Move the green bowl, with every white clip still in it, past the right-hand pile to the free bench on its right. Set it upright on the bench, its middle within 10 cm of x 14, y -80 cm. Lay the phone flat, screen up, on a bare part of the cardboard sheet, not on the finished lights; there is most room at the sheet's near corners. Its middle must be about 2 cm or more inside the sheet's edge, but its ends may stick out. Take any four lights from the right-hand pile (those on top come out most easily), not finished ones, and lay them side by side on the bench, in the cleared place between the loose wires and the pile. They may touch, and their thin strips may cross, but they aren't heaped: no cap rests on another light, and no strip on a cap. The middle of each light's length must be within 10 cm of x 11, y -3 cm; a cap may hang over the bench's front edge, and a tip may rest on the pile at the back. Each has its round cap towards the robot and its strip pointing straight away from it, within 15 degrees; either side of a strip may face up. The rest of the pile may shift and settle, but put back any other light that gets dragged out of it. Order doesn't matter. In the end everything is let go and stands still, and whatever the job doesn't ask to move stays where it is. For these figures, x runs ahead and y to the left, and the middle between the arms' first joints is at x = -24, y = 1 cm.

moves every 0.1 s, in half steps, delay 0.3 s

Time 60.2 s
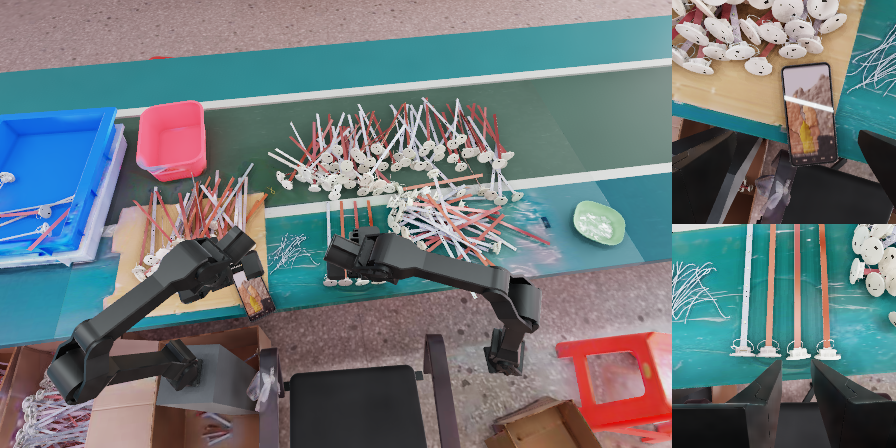C560 R514706340493590543600505506020 L430709330491596527592498539085

hold
hold
hold
hold
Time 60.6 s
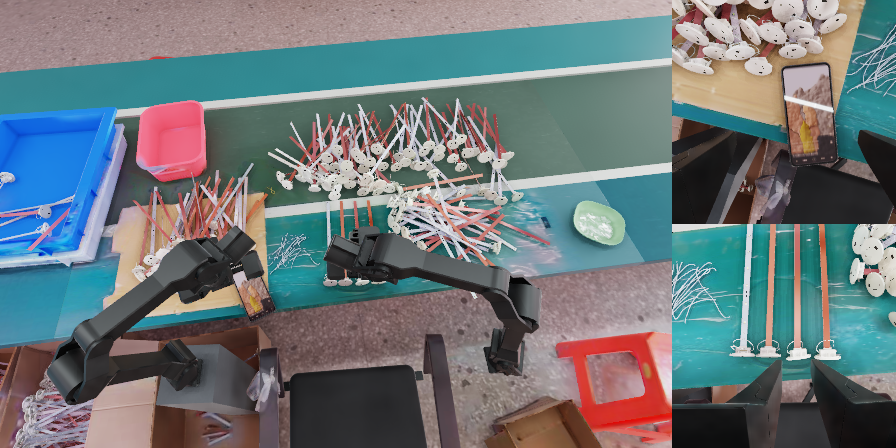C560 R514706340493590543600505506020 L430709330491596527592498539085

hold
hold
hold
hold
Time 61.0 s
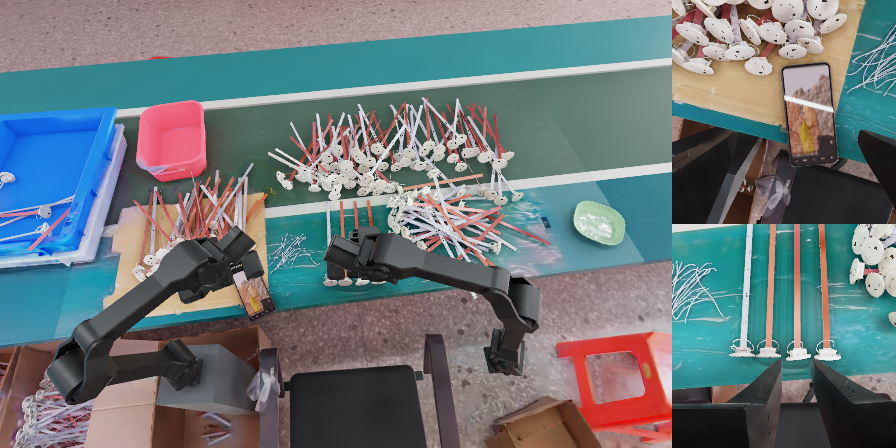C560 R514706340493590543600505506020 L430709330491596527592498539085

done
